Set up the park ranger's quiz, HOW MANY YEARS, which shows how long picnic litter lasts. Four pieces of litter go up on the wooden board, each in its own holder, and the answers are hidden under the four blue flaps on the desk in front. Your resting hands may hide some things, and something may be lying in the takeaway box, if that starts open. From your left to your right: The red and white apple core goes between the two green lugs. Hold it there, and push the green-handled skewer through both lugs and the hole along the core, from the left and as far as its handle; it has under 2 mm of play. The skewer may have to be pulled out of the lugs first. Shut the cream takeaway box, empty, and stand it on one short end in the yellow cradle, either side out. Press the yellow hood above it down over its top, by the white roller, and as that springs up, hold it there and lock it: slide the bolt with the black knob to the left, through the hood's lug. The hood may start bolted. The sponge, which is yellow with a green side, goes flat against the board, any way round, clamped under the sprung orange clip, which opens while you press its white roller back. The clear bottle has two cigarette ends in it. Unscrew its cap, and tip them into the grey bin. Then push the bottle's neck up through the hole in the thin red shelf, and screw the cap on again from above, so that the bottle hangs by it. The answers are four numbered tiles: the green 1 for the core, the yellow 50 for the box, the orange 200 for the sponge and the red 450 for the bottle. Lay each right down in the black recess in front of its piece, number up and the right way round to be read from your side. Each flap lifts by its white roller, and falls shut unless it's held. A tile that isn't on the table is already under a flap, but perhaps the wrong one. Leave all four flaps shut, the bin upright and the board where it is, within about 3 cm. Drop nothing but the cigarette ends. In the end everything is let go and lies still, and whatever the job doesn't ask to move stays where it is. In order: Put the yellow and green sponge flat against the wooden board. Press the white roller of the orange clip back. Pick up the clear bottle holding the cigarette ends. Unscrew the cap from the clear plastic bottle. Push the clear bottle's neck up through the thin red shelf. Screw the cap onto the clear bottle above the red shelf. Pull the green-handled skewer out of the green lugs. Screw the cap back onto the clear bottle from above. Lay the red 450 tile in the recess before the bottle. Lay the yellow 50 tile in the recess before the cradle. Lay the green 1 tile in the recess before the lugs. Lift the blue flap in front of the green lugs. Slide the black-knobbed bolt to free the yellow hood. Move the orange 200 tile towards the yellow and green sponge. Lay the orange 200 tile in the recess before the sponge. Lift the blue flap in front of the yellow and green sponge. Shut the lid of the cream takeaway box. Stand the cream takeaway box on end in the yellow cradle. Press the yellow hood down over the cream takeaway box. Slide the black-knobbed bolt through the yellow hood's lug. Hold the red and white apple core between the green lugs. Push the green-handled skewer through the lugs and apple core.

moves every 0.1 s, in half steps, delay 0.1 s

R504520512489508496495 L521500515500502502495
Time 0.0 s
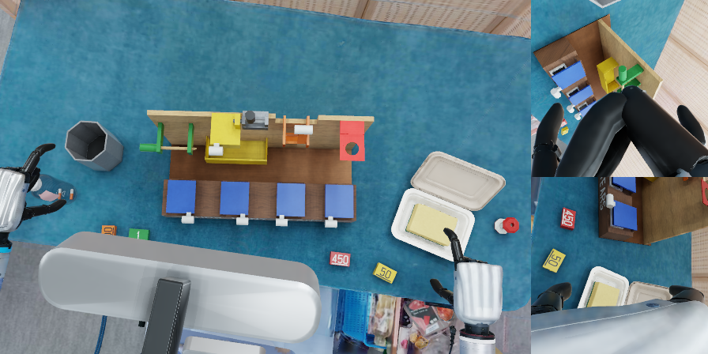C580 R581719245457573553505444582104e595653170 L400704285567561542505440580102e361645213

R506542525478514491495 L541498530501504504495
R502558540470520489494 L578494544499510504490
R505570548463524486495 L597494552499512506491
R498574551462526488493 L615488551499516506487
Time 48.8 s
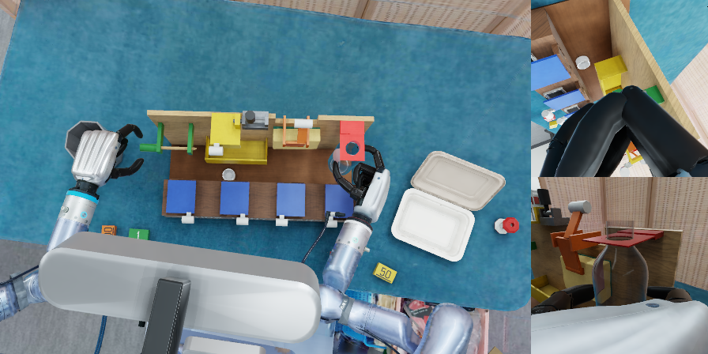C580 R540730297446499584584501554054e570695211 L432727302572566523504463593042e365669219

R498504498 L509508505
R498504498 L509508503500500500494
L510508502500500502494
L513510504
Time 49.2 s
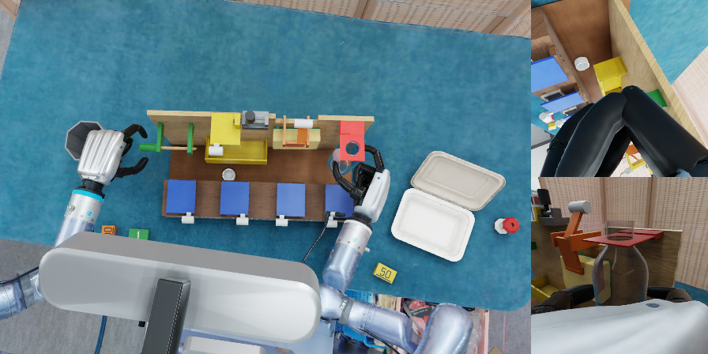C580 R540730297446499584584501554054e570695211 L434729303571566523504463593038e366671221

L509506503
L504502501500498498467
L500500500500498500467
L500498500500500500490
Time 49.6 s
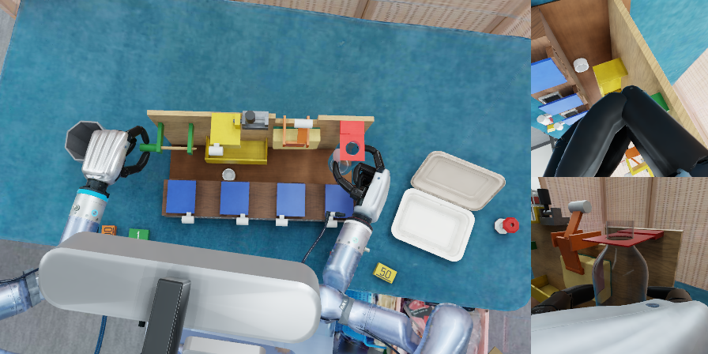C580 R540730297446499584584501554054e570695211 L435730304571566524504463593016e367673221

L502498500500500498490
L502500500500500498490
hold
hold
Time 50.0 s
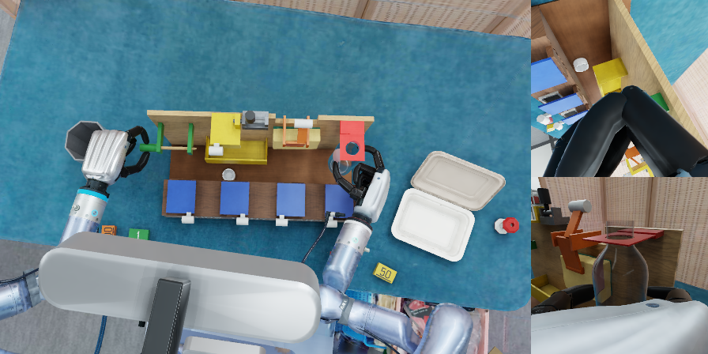C580 R540730297446499584584501554054e570695211 L435730304571566523504463593016e367673221

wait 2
L482498501
L464498502500500502490
L448498504
L448500502
L446502502501500506490
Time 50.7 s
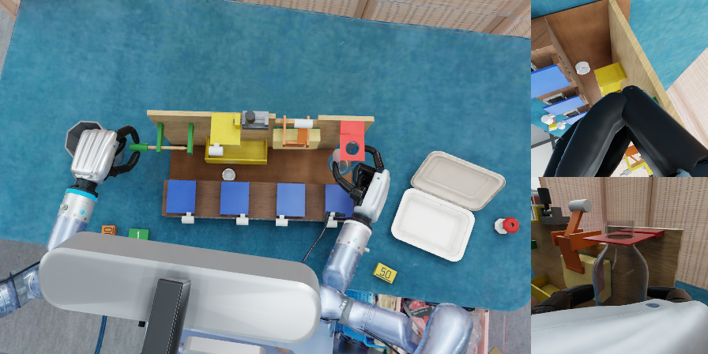C580 R540730297446499584584501554054e570695210 L429730304572566523504463593016e365669220

L446500502501500506490
L446500502
L446502502501500506490
L448500502501500508490
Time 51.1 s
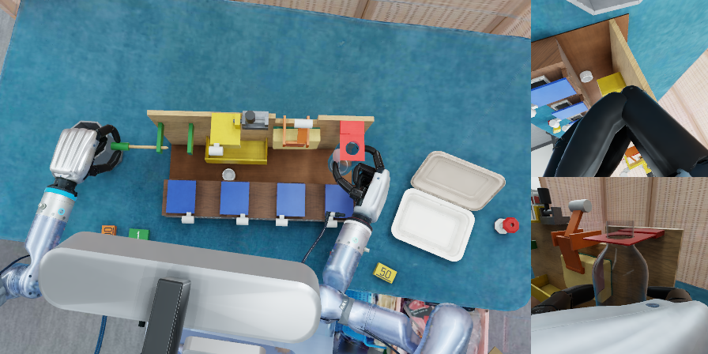C580 R540730297446499584584501554054e570695210 L419729304571566523504463593016e363664217

L450500502501500508490
L466478505510502523490
L481458509516506538490
L494430501521506541490
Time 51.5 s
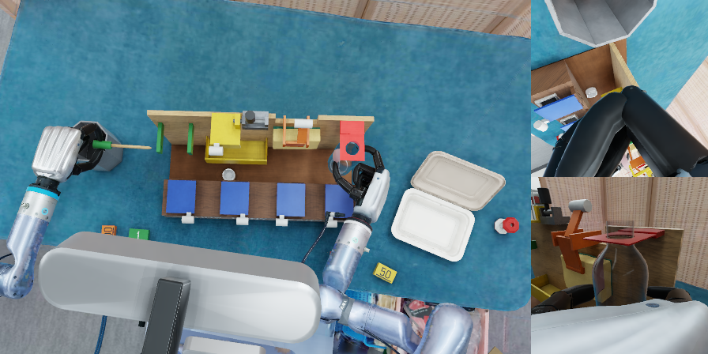C580 R540730297446499584584501554054e570695210 L411727305562574526511459591016e362658216

L492420489521506545490
L509424482523506543490
L521432480527508542490
L565460486526518534490
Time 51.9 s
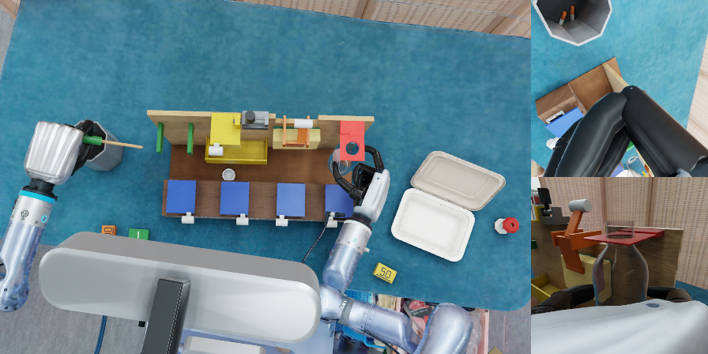C580 R540730297446499584584501554054e570695210 L413712303536586537532451581016e361650215

L590486494524524535490
L615508486515530532490
L618516477509532533490
L604526467504532538490
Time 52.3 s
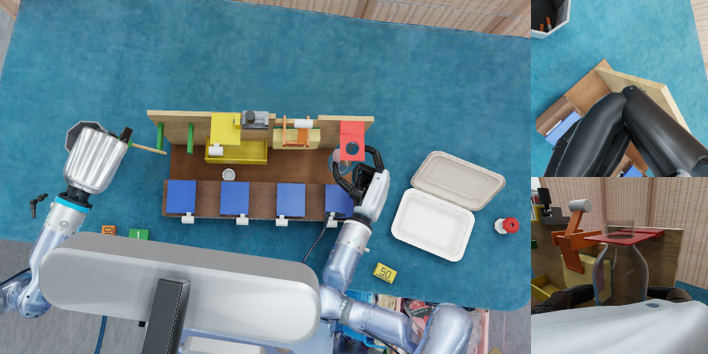C580 R540730297446499584584501554054e570695210 L431709301519587546559452565016e363656221

L587528462502530540490
L567538465505524542490
L556546471507522543490
L558558485511522543490
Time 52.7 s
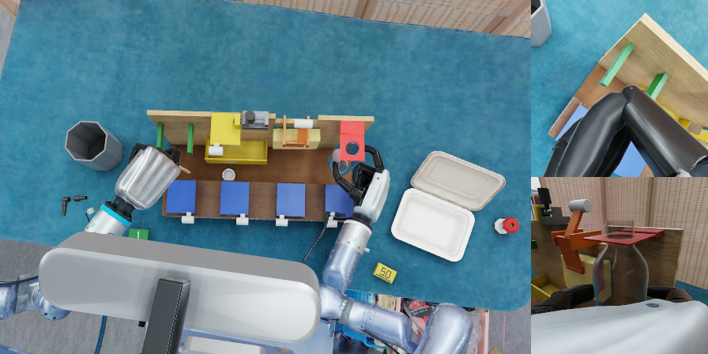C580 R540730297446499584584501554054e570695210 L447716295500587549583473549016e369660232

L562564496517522542490
L573568503520520535490
L584564505521520529490
L578550504518518522490
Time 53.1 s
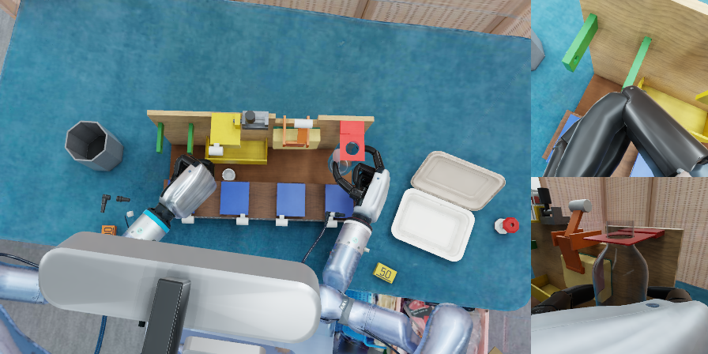C580 R540730297446499584584501554054e570695210 L460728294483577562594494533016e379672242

L567538504512516514490
L549526502510512511490
L538520500507510509490
L520510499503506504490
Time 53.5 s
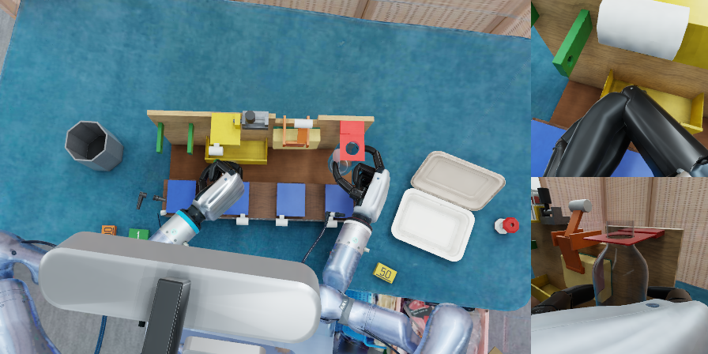C580 R540730297446499584584501554054e570695210 L473735295482569570597501524016e390680248

L506504499
hold
hold
hold
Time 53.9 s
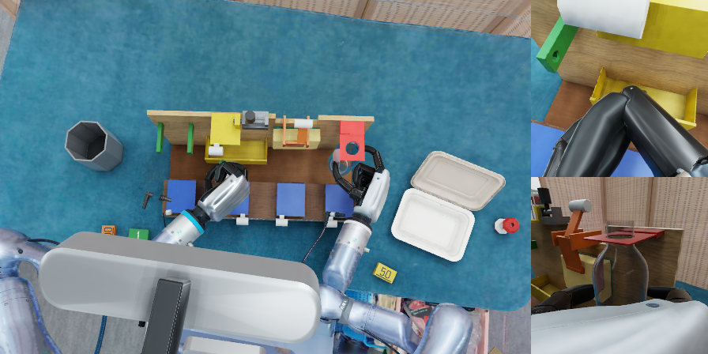C580 R540730297446499584584501554054e570695210 L474736295483569571598501522016e392680248

L504520501501500506490
L510538500502500510490
L514540496499500508490
L510534498499500506490
L508528499501500506490
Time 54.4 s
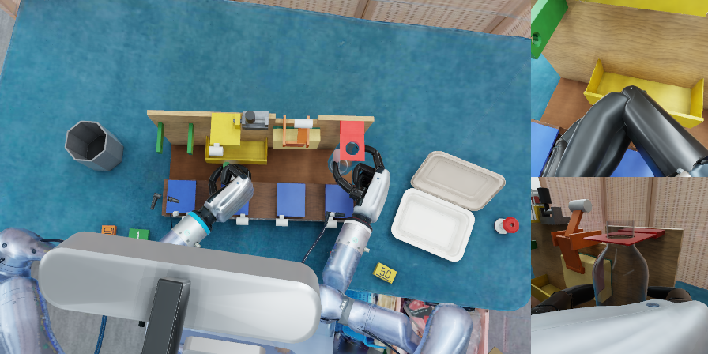C580 R540730297446499584584501554054e570695210 L476742295480567571597506522016e395684248

L506526497501500506490
L496516499
L484506502499500504490
L472502504
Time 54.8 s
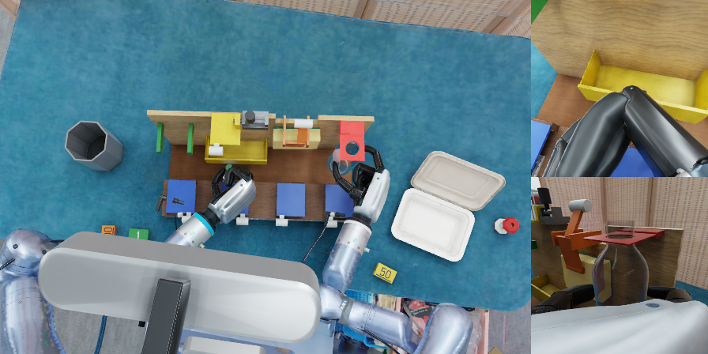C580 R540730297446499584584501554054e570695210 L476747295478566571597509522016e397686248

L468502503501498504490
L458502503
L450500504
L444500505500496502490
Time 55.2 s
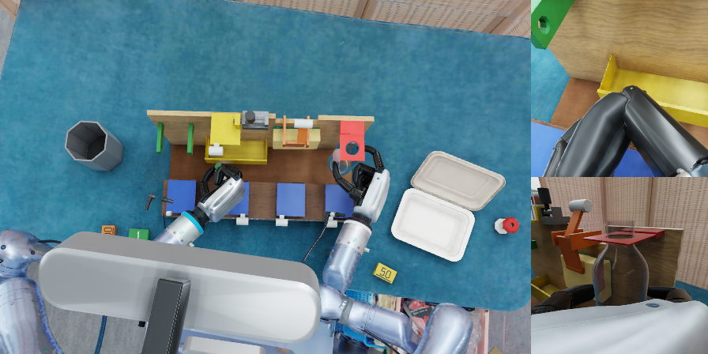C580 R540730297446499584584501554054e570695210 L469747296476566571597511522016e393683248

L446500502
L448498502
L446498504500496502490
L446500504
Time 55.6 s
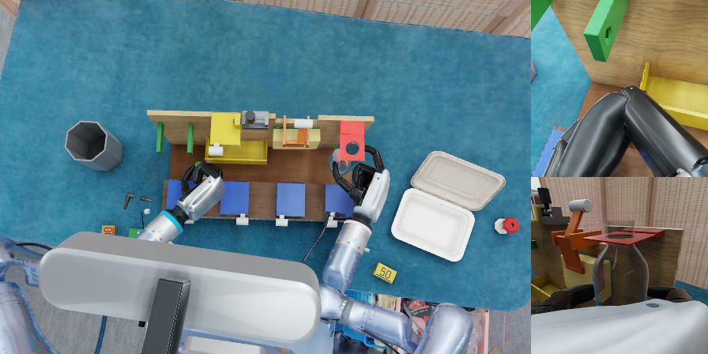C580 R540730297446499584584501554054e570695210 L460747297475566571596512524016e387679246

L446500502
L444500505503498504490
L444500505
L448500504502496502490
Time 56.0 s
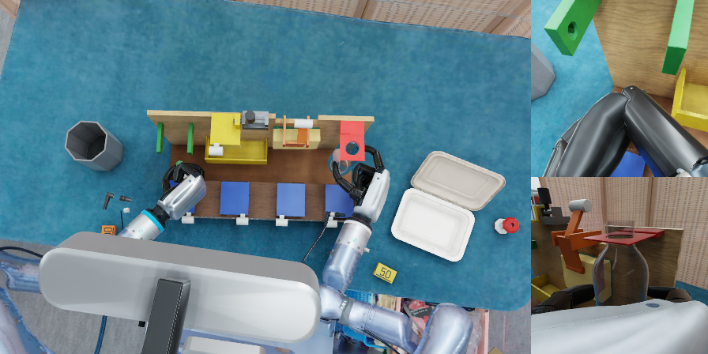C580 R540730297446499584584501554054e570695210 L448747297473566570596512525016e382675243

L450500506
L462504502500496502490
L468504503500494502490
L474506500500494500490
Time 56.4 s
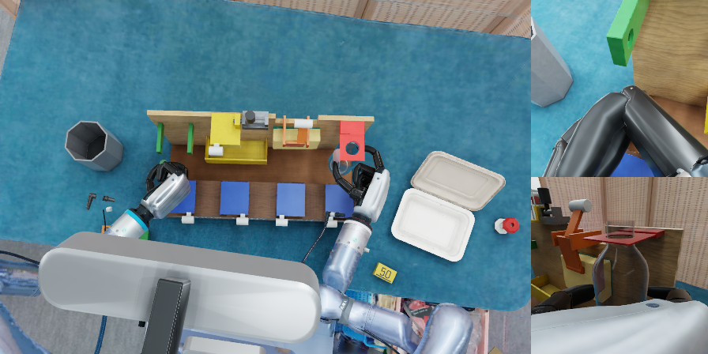C580 R540730297446499584584501554054e570695210 L440747298471565570595513528016e379672241

L474508502502494500490
L473506498502494500490
L473502494500492500490
L468500487500490500490
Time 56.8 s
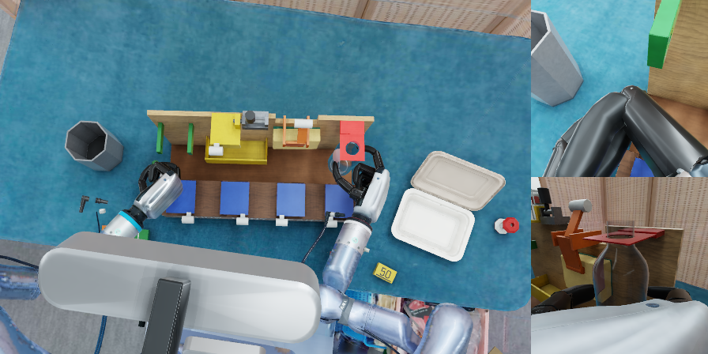C580 R540730297446499584584501554054e570695210 L435748298468565569594513531016e377673239

L465500483502490500490
L466500479502490500490
L473500480500492500490
L479500483500494500490
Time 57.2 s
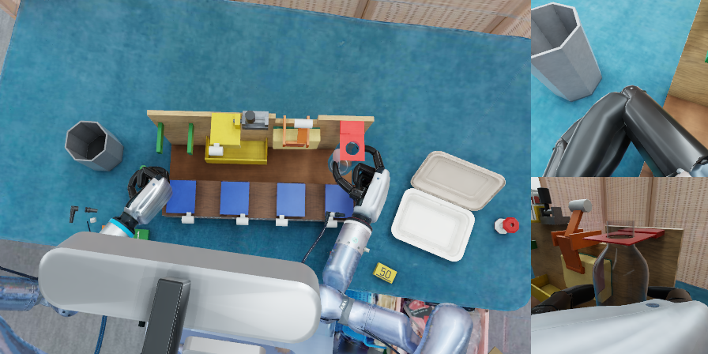C580 R540730297446499584584501554054e570695210 L429748295464564568592512538016e375674236

L487500492
L489500492500496500490
L489500492
L486500490500494500490
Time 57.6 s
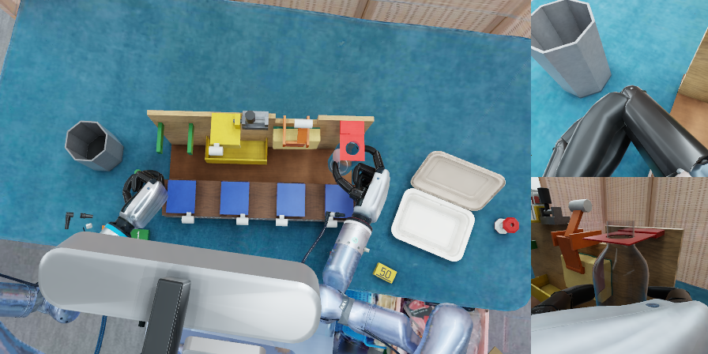C580 R540730297446499584584501554054e570695210 L426748293462564567591513540016e374674234

L486500490
L486500490500494498490
L489500492
L495500495
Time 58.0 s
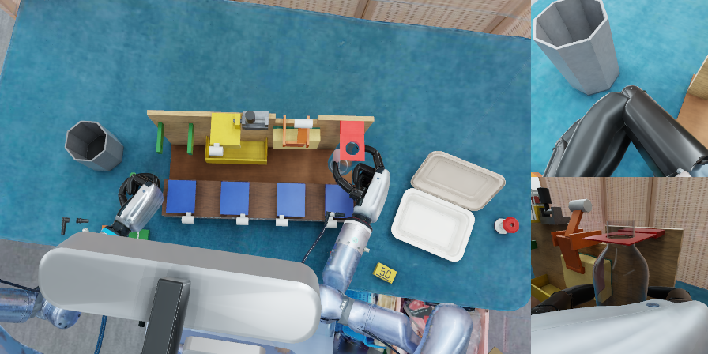C580 R540730297446499584584501554054e570695210 L423748291460564566590512543016e373675232

hold
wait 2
L484500488502490500490
L469500481502480500490
L460502476502476500490
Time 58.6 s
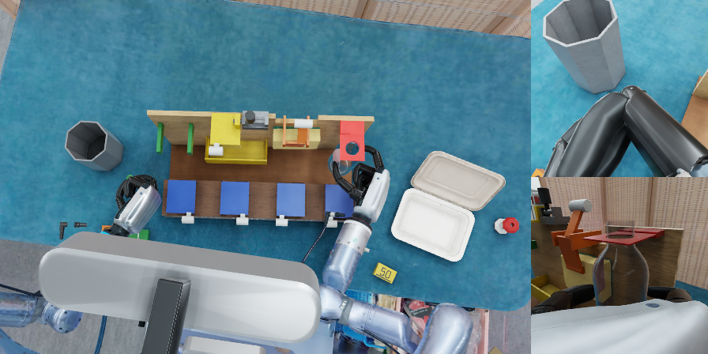C580 R540730297446499584584501554054e570695210 L421748289457563565587512547016e372677229

L458500476504474499490
L458502476502474500490
L458500476502474498490
L454500481504472497490
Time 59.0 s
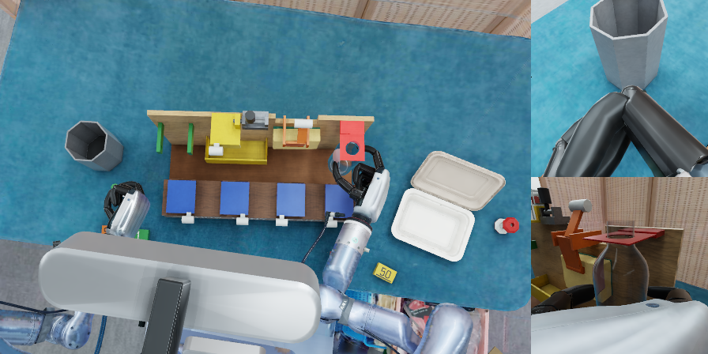C580 R540730297446499584584501554054e570695210 L413748284446562557578511562016e372682222

L451500483504470499490
L445500486504470499490
L442502489504468499490
L442502491502468502490
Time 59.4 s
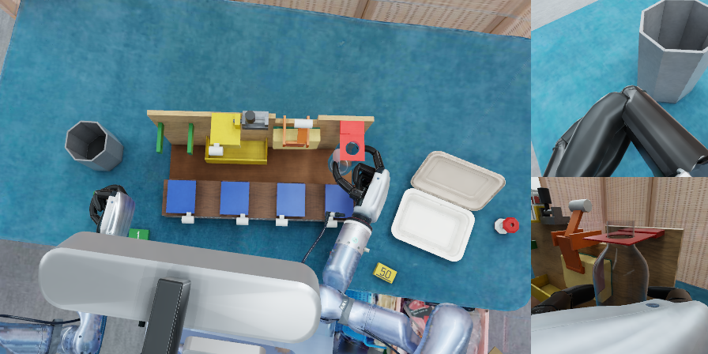C580 R540730297446499584584501554054e570695210 L403748281436561547564508577016e372686215

L444500491502468500490
L446500490504470499490
L450500490504472499490
L458500492502476500490
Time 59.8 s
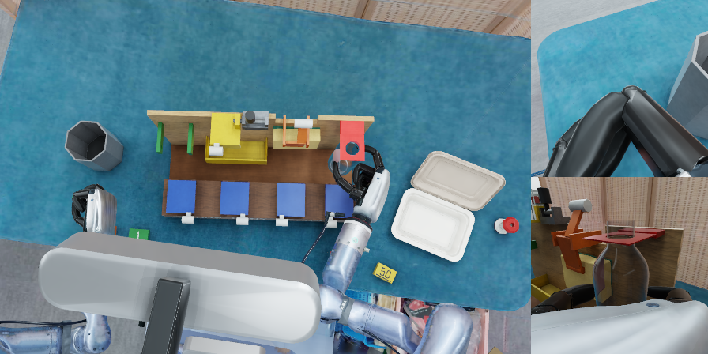C580 R540730297446499584584501554054e570695210 L392748279427560533546506589016e374690211

L463500498502480502490
L471496498502486500490
L473490498502488498490
L480472499501488492490
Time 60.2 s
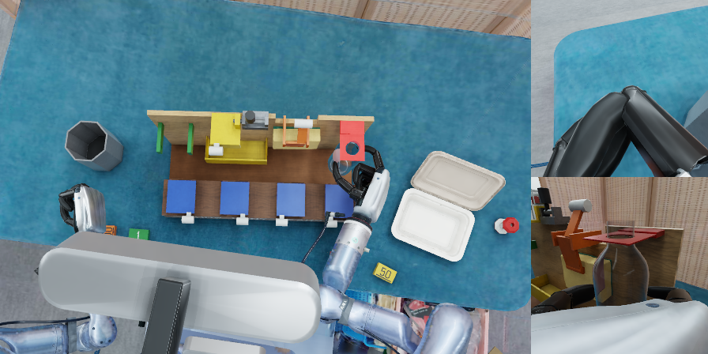C580 R540730297446499584584501554054e570695210 L385748279424560525534505594016e375691210

L486458500500490488490
L478478501504494475490
L468508501507496465490
L462518500506496459490
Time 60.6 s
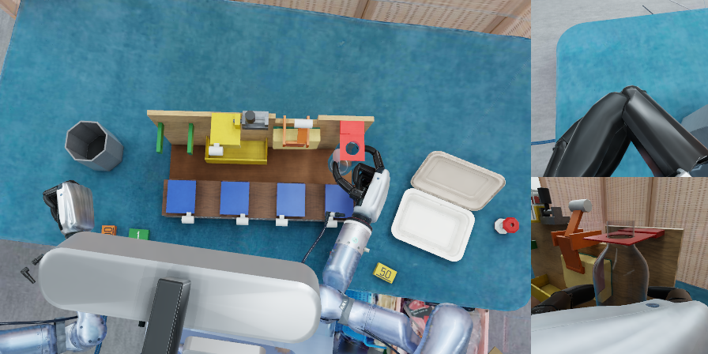C580 R540730297446499584584501554054e570695210 L382743279433571522529497596016e371686209

L462520500507494454490
L456518501507494454490
L456520501505494455490
L454520501503494455490
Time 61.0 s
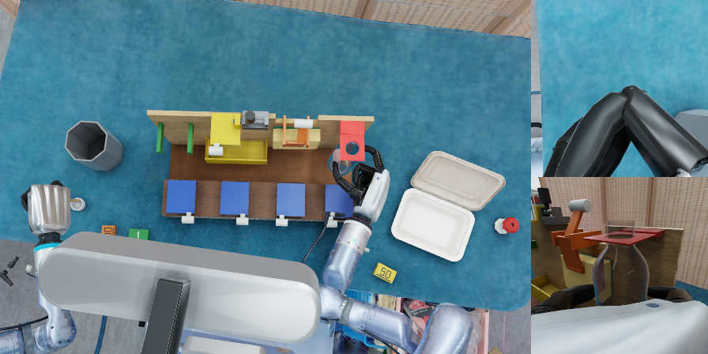C580 R540730297446499584584501554054e570695210 L375748279463590524520482596016e365676205

L455522499501494455490
L454524501499492456490
L456528501499490454490
L456530505497488454490
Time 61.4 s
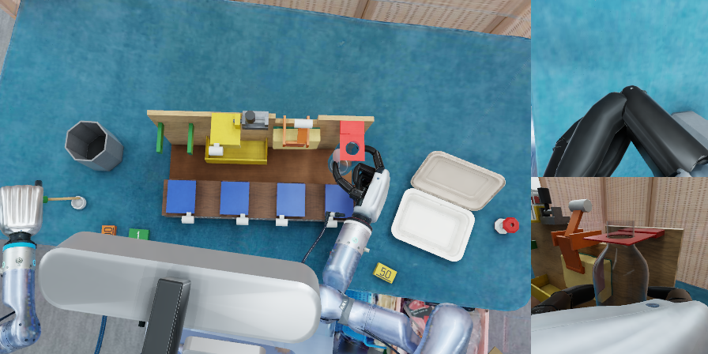C580 R540730297446499584584501554054e570695210 L367753280498597525506475597016e362668204

L456532505495486456490
L459530512493486457490
L462530516493486457490
L464528518492484459490
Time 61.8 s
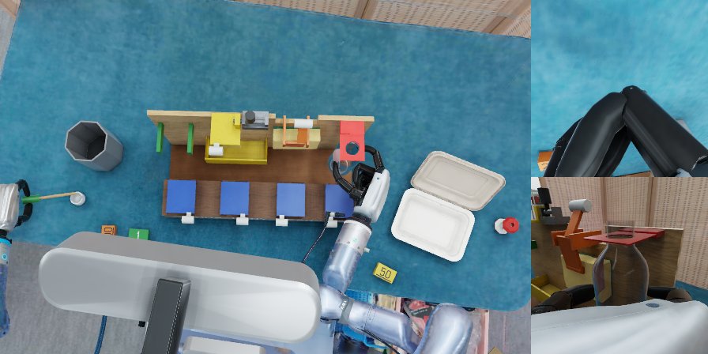C580 R540730297446499584584501554054e570695210 L359760281531592524485480597016e361665206

L468528513489482457490
L474522512489482457490
L473518510490482461490
L485526508494488475490
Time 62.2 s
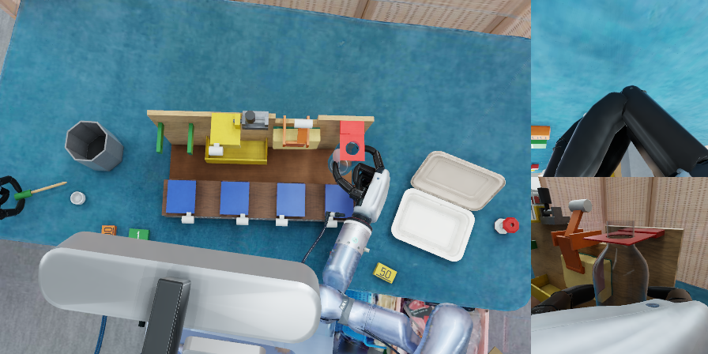C580 R540730297446499584584501554054e570695210 L353764284557578526466494594016e362666210

L490536504496494488490
L500536502497498492490
L500532500
L502522502500502500505
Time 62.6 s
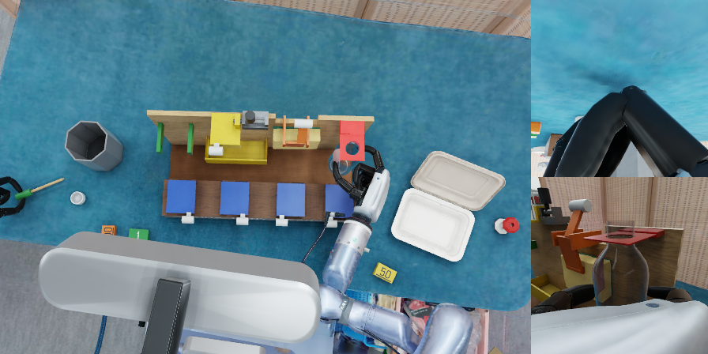C580 R540730297446499584584501554054e570695210 L350770285563573527461500592016e364672213

L504516501
L503506504500500502514
L502502502500500502510
L500496500500500500512
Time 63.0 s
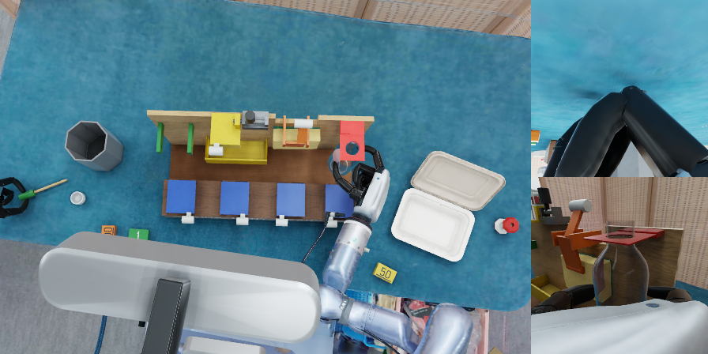C580 R540730297446499584584501554054e570695210 L351773285563573527462499592016e366675214

L496492501500500500513
L498468500500500500507
L500448500
L526456496501512496510
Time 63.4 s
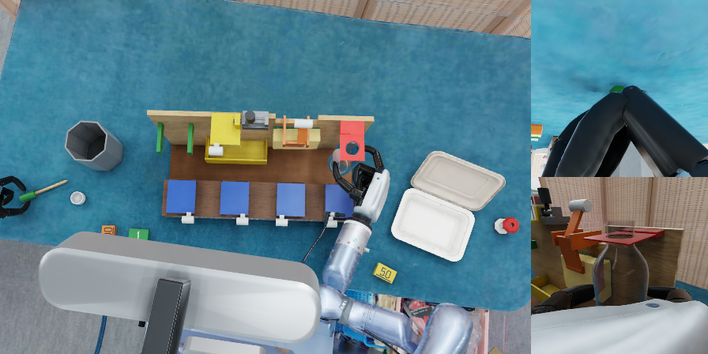C580 R540730297446499584584501554054e570695210 L352769285563573526462500593026e364672214

L557478489501526492510
L586498480501538492514
L593500483503542491511
L585502485503538491512
